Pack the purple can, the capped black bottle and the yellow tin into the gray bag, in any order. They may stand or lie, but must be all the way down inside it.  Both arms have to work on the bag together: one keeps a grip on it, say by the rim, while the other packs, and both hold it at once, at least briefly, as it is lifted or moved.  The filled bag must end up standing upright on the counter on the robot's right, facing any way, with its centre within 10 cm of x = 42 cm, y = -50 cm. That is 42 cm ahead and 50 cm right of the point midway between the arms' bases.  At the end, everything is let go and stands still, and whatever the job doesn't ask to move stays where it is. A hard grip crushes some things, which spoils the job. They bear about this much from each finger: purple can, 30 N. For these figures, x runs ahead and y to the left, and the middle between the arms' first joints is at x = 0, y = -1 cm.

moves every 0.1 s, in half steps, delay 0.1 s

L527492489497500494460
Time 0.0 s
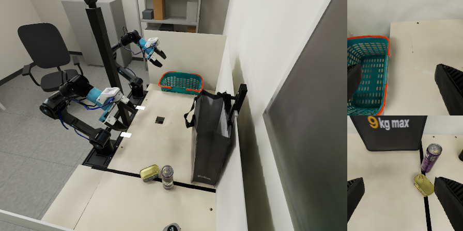C545 R451630376574566484480499402093 L482630516574565485476505403092

L555484478496502489460
L578476468493502483462
L564478474493500485481
L563478468493500485492
L567478464493502483500
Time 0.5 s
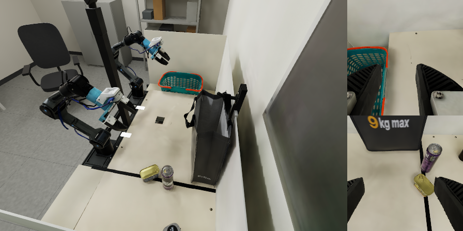C545 R451630376574566484480499402093 L491627512578560483475505403041

L579474455493502481500
L559478467493502485500
L558478463491502485500
L563474454491504483500
L571468445490506477500
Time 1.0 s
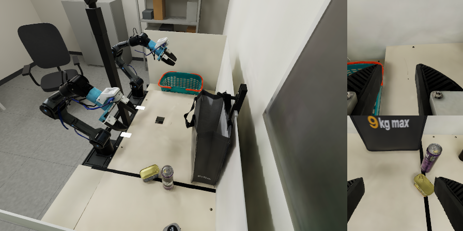C545 R451630376574566484480499402093 L503625506583553480474504403040

L553472458493504481500
L553472454491504481500
L556472447491506481500
L564468438488508478500
L548472451491506483500
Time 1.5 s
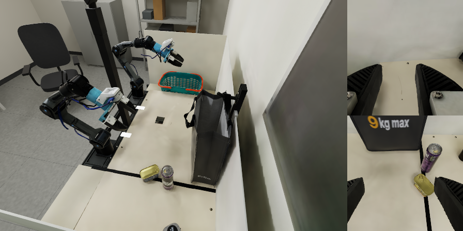C545 R451630376574566484480499402093 L515622496587543475471503404040

L545470447491508481500
L548468441488510480500
L556464429488512476500
L541470446491510481500
L536470441489512482500
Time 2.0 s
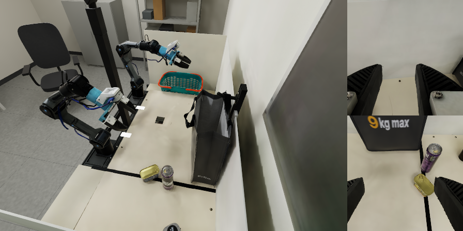C545 R451630376574566484480499402093 L526619486589532469467502406040

L539470432488514480500
L544468419486516478500
L532474439489514482500
L527474436489516482500
L528474428487518482500
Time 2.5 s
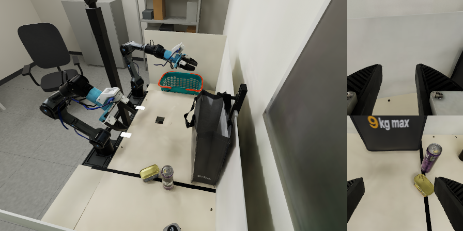C545 R451630376574566484480499402093 L534617474589521461459501409040

L532474415486522480500
L521478433489518484500
L516480430487520484500
L517480422487524482500
L517482416487526482500
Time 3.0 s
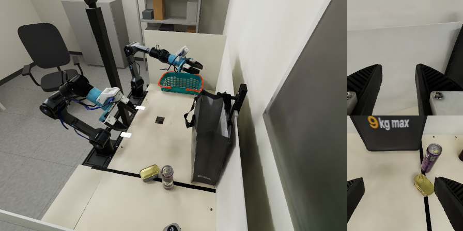C545 R451630376574566484480499402093 L540616461586510449449500414040

L512486408485532482500
L507488405485536482500
L502488418485532486500
L496494421485534486500
L491498418486538488500
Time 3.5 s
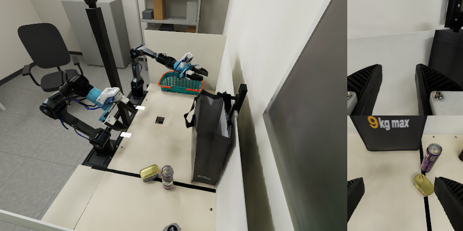C545 R451630376574566484480499402093 L543616444574498432432500426040

L491496437488532490500
L487504439488534492500
L483508440488538492500
L477512437486546492500
L471518438489548494500
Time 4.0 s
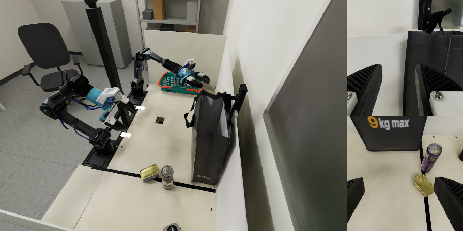C545 R451630376574566484480499402093 L541620429555489417417500445040

L475508460491534496500
L472508470493532497500
L473506474493532497500
L473508476493532497500
L481506485494522499500
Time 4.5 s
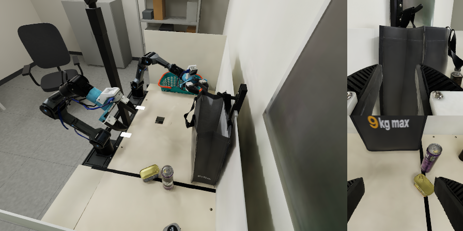C545 R451630376574566484480499402093 L536624421533485407406501467040

L482506489496518501500
L484502493496516501500
L483502495496518501500
L483504495496518501500
L485504495496516501500
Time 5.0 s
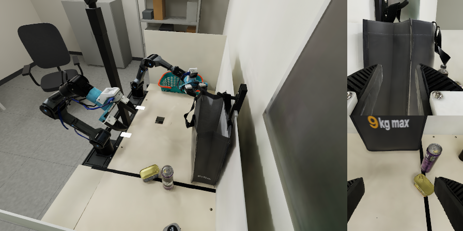C545 R451630376574566484480499402093 L533627418521484404402500479040

L485504495496516501500
L487502496496514501500
L492498499496510501500
L494496501496506501500
L496492503
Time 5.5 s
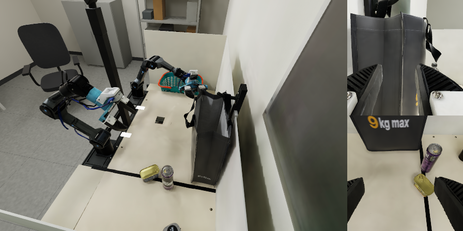C545 R451630376574566484480499402093 L531629417513483402401500487040

L498492502
L498492502
L498492502
L498494502
L500496502
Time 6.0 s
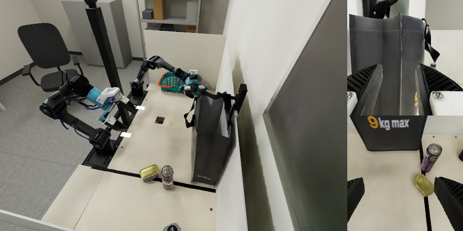C545 R451630376574566484480499402093 L531629417512483402401500488040

L502496502
hold
hold
hold
hold
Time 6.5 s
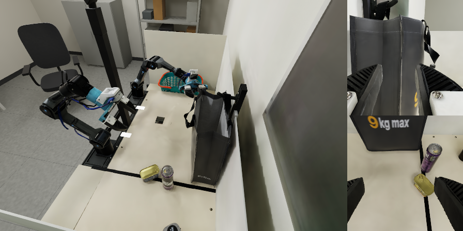C545 R451630376574566484480499402093 L531628417512482402401500488040

L498488476500504498500
L497480458498508498500
L495478452500510498500
L493488448502508500492
L498498454504502501492
L503504459
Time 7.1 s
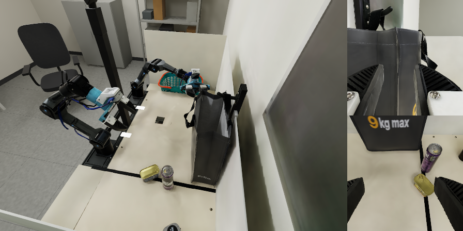C545 R451630376574566484480499402093 L530623411506479402400501494035

L504506467
L505504471
L504504477504498499500
L504504479504498499491
L504506479504498499491
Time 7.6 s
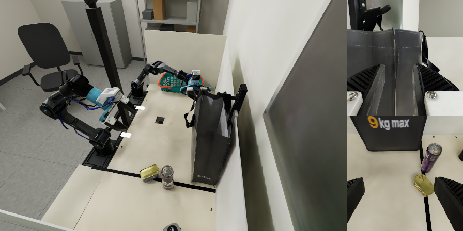C545 R451630376574566484480499402093 L531622405505479402400501494028

L503506481504498501482
L503508483504498501486
L502506487504498499490
L502506489
L502508489
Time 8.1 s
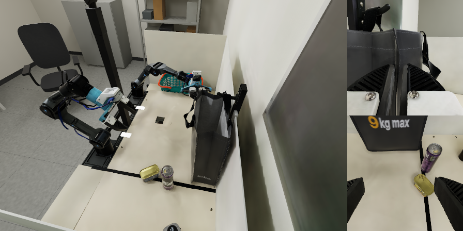C545 R451630376574566484480499402093 L531622404505479402400500495008

L502508489
L502508487504496501493
L502508487504496501493
L502506489
L503508493
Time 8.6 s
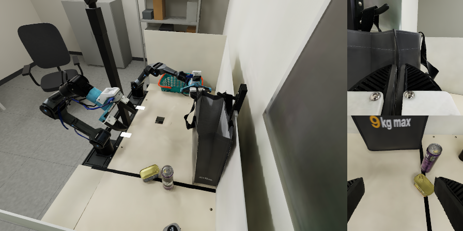C545 R451630376574566484480499402093 L530622403505479402400500495003

L503508493
L503508493
L503508493
L503508495
L503506495
L503506495
L501506496
L502506498
L502506498
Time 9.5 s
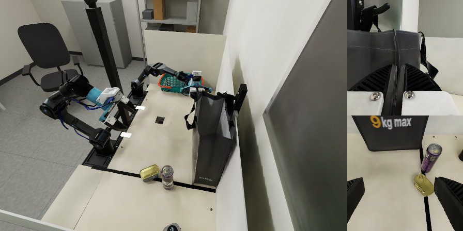C545 R451630376574566484480499402093 L531622402505479402400499495003

L502506498
L502506498
L491482497514500498498
L481458497524500498498
L468450502524500498498
L456448506520500496498
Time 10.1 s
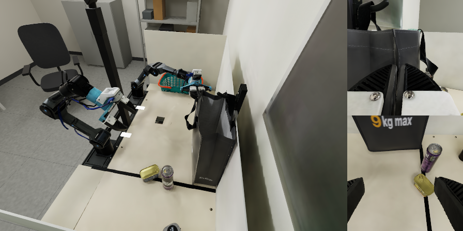C545 R451630376574566484480499402093 L530620402506489401400499494003

L435454512510502498498
L418454517
L404460521498504500499
L401462524
L425462522492502503499
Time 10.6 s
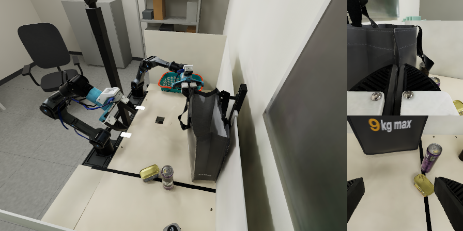C545 R451630376574566484480499402093 L518618403508500400400503492001

L427462521491500504499
L423462524491498506499
L424462528489494506499
L428464529487492504499
L443468543485482505500
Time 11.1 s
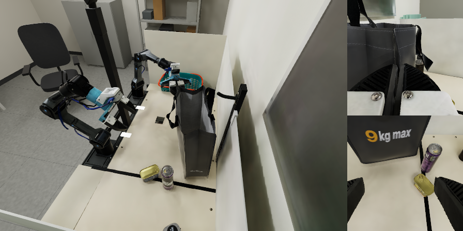C545 R451630376574566484480499402093 L503618406513502401401504487001

L455472557483474505500
L469474575482466503500
L479476585480462502500
L484476590480460500500
L488474592480460500500
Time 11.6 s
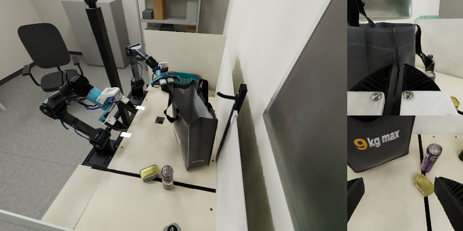C545 R451630376574566484480499402093 L495620417535499406406504465001

L492470591480460500500
L494466590479460498500
L496462592479460498500
L501462597481458497500
L508464602481456497500
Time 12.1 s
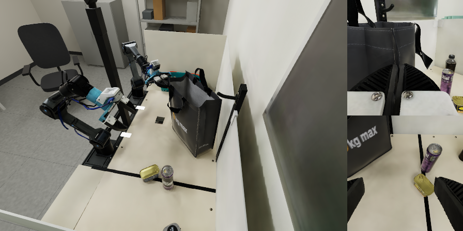C545 R451630376574566484480499402093 L491622433557497418418505443001

L513464607481454497500
L522464614481452495500
L529466619481448495500
L536468622481446495500
L540472623483446495500
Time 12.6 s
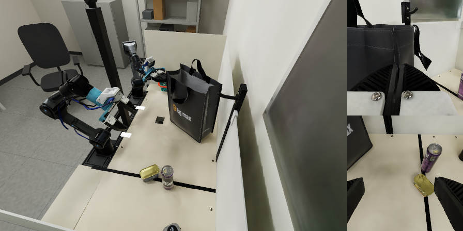C545 R451630376574566484480499402093 L489622448573494432432506427001

L543476624483446495500
L543478626483448495500
L543482626484448493500
L541484627484448493500
L541488627484448493500
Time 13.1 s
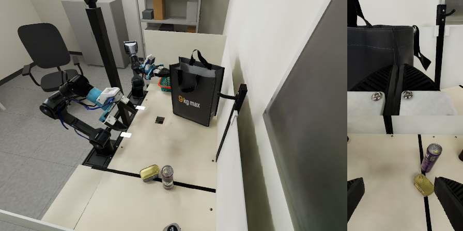C545 R451630376574566484480499402093 L494622466588489454454506411000

L539488629484450493500
L543492628486450492500
L545496628486450490500
L532494602486462492500
R520502478500506500480 L519494570489474494536
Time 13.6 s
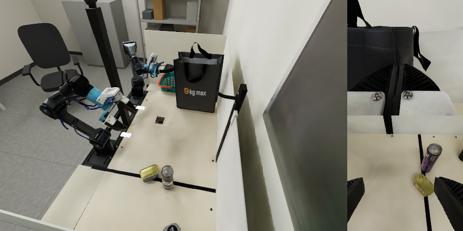C545 R451630376574566484480499402093 L501623484596484477477504403000

R543506458498514502480 L510494547493482495536
R563508444498516502489 L507492539491484497525
R553504454498512500500 L507488537491486496506
R547502447496514501500 L489484539489496496500
R548504439496516501500 L473484539489506496500
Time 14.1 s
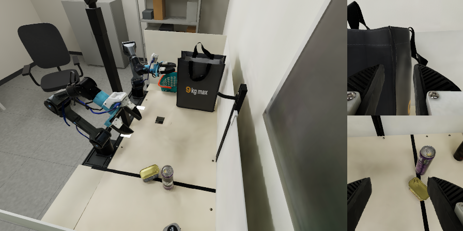C545 R458632369571567479472499404074 L502624487597484480481504402035

R556508429496518503500 L457484534489514496500
R542504442496514501500 L467492522491512497500
R540504438496514501500 L479478518488510492500
R541508432496516501500 L487462521481508487500
R547510421496518501500 L488444523476508480500
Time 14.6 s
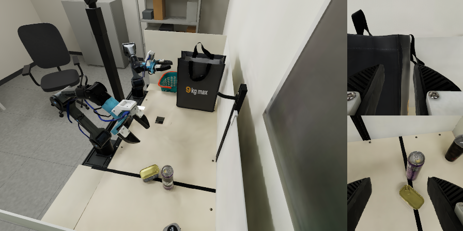C545 R467635358567569472463498407074 L496621491594479472472502404035

R536506439496514501500 L492454522479506483500
R531510436498514502500 L490450522481506483500
R532514429498516502500 L488444523480506481500
R536514418498518500500 L486436523478508478500
R530512438498512500500 L489448520481506483500
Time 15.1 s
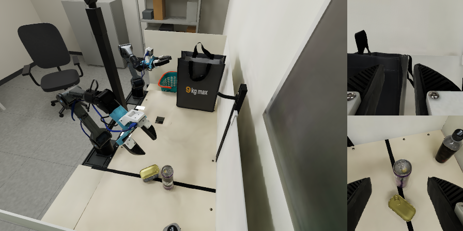C545 R475639345562571466454497411074 L494611492588465469465497406035

R525512435498512500500 L487454517485508484500
R525514426498514500500 L486456515487510484500
R530518415500516500500 L482452515489512482500
R523514435500512500500 L486462513489510486500
R523516435500512500500 L490476512495508493500
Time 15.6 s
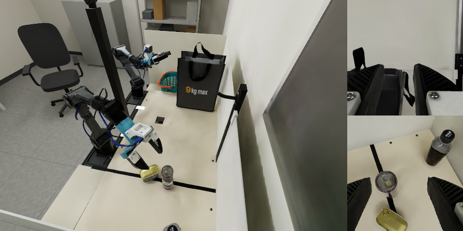C545 R480645330556573460445497416074 L491603494581453464458497409035

R524518429500512500500 L494488513500506498500
R526522416500514500500 L499494514502506500500
R519516436500512500500 L496492513
R517516436500512498500 L503500518499500504500
R518518428499512496500 L509512527502496510500
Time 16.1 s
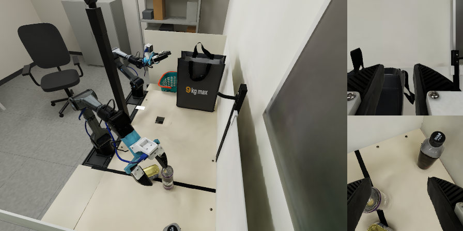C545 R485650318552574457439497420074 L492605494581457459456502410035

R519524413499514496500 L516522534505492515500
R515518434500512498500 L510512525502494510500
R515520436499510496500 L510512531500492510500
R516520428499512496500 L512512543498486511500
R516522418499514494500 L515518548498484513500
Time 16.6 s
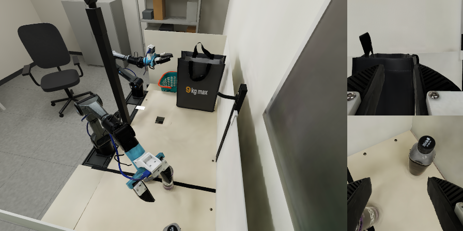C545 R487655306549574454434497425074 L496613500587469463462504408035

R511518435499510496500 L511510537498488511500
R508516444499508496500 L506504535495490507500
R507512450497508494500 L504500532495490505500
R508510452497508494500 L501494530494490503500
R507508458497506494500 L501492526492492501500
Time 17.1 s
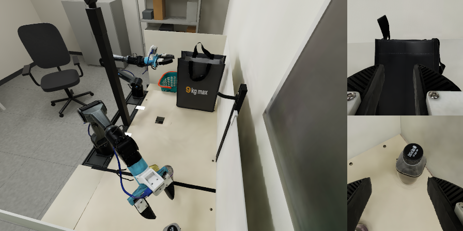C545 R490660294547573451429499429074 L499619508594480471472504404035

R505506462497506496500 L498488523492494499500
R503502469497506496500 L497486519491496497500
R503502471497504496500 L497486515493496497500
R501500473497504496500 L496484513493498497500
R501502473 L496486513493498497500
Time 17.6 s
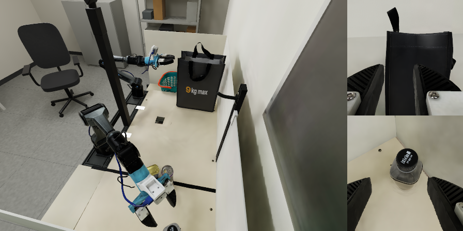C545 R491663289547573450428499431074 L500622512596483477477503403035

R501502473499504496500 L496486513494496499500
R500498478 L495480505493500495500
R499496484 L494478501491500494500
R500494488 L494474499491502494500
R500494490 L494476499493502493500
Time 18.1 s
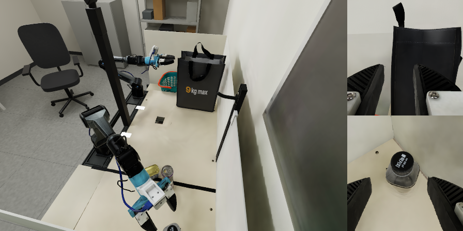C545 R491664287547573450426500432074 L501623514597486479480504402035

R500494490 L494476501491502494500
R498496490 L494474499493502493500
R499496492 L493476497495502493500
R499498496 L493480497497502492500
L496486499
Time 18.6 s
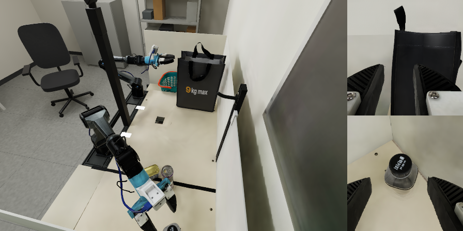C545 R491663286547572449426500433074 L500621514597484480480501402035

L497492496
hold
hold
hold
L502504500
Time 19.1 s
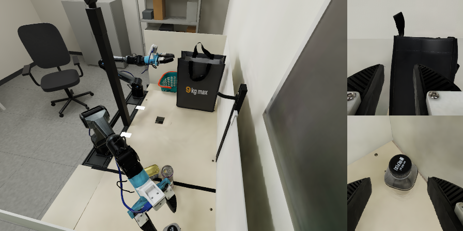C545 R491663285547572449426500433074 L500620514596481479479501402035

L502504502
L502504502
L500504502
hold
L500504502
L502504502
L502504502
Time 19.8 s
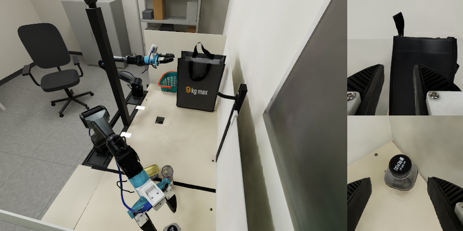C545 R491663285547572449426500433074 L500620514596481479479501402035

hold
L504502501500504500500
L511500504500506500500
L518498499500516498500
L530502495498522500500
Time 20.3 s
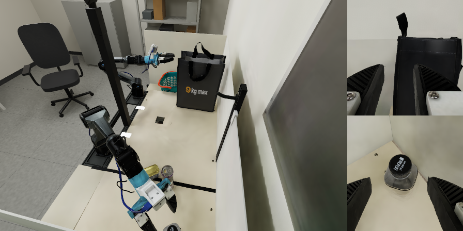C545 R491663285547572449426500433074 L500619516596481480480501402035

L540502495496530499500
L548502497498534498500
L553494490497528496500
L554490482497520496500
L544490482499510496489
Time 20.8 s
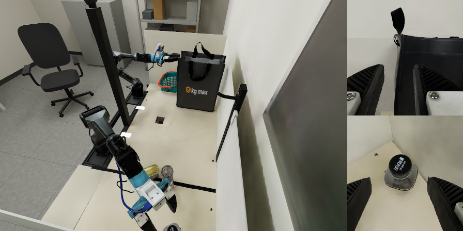C545 R491663285547572449426500433074 L510620516592481464464500407035

L532490488499504496489
R512510488 L522496498498500498480
R524520475498500500500 L515498503498498500486
R531528468 L511502504498498500490
R529526470 L511502504
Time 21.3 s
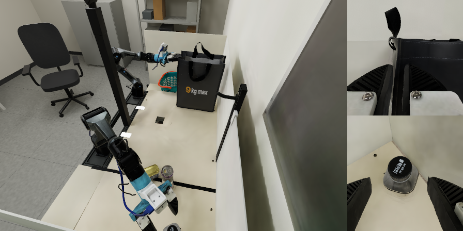C545 R493666283547572449426500433074 L514619513590480461460501408011

R523516480 L509504504
R520510484 L509504504
R518508487 L509504503
R516506487 L506502501
R516508489 L504502501
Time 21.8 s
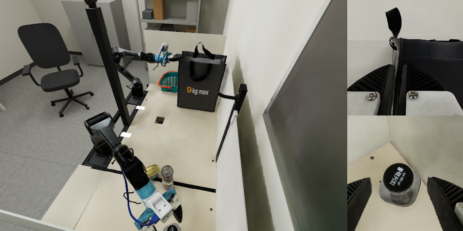C545 R496671279547572449426500433074 L516619513590480461461499408007

R515506491
R515504491 L502500500500500502492
R515504491 L502500500500500502493
R513502494
R509498496498500500460
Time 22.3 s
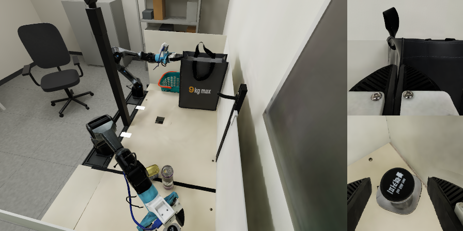C545 R498674277547572449426500433074 L516619514590480462461500408001

R508496499498500500460
R506494501498500500460
R506494501500500500460
R505496503500500500463
R503496504500500500463
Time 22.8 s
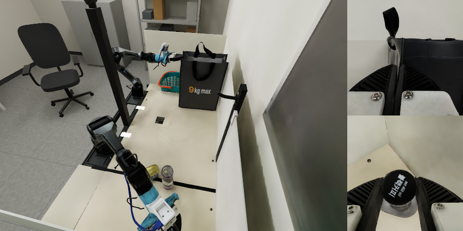C545 R499674276546572448426500433039 L516619514590481462461500408001

R503496504500500500463
R500496502
R500496500
R500496500
hold
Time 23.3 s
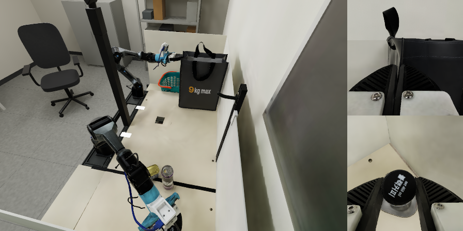C545 R499674277546572448426500433039 L516619514590481462461500408001

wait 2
R495480505 L493492471508500499499
R490462512 L486486444518502497499
R485446517 L481478426524500496499
R488450512 L485480450522498496499
R493442518499502492490 L483484450523498494499
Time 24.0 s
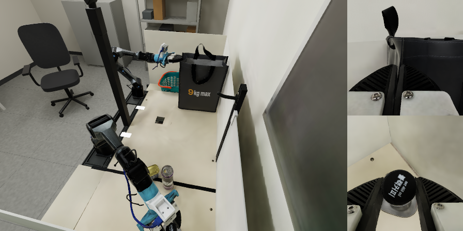C545 R498670278546573449426500433039 L514618504589484458458507409001

R495436527502504489490 L479484441525500491499
R495434531506504487490 L476482435529500491499
R500428543509506480490 L476486445527500491499
R505424550512508474490 L478490457525498491499
R506422558513508471490 L479490463523500490500
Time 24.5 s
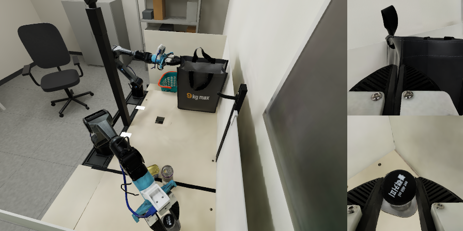C545 R497657283550570448424506435039 L511616491588489453456522413001

R503428562515508471490 L480492469521500490500
R497434565517508473490 L481494473521500490499
R496438566519510472490 L481494475519500493500
R490440569522510474490 L484496478519500493500
R486444570522510474490 L484498480517502493500
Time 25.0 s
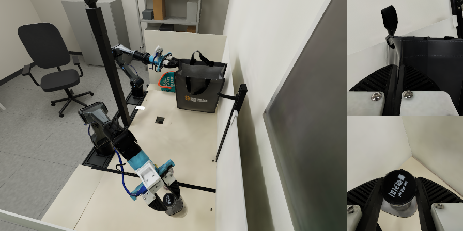C545 R497642294559564451423527442039 L507616482586491449454532417001

R482446572522508476490 L485498482517502491500
R479454575524508475490 L482500481519502491500
R473460578526508477490 L480502479519502491500
R473468576527508479490 L482504481519502493500
R469480579529508483490 L480508479521502492500
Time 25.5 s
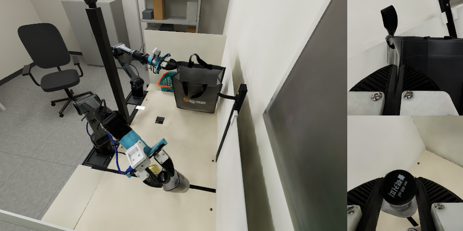C545 R492629310567560456426550454039 L503617476583494445452541422001

R466492583532510484490 L477510476523504490500
R467500577530508486490 L477512476523504490500
R467514575533508490490 L472518470527506489500
R467526577535508492490 L467526465530508486500
R470530570533508494490 L470526467528508487500
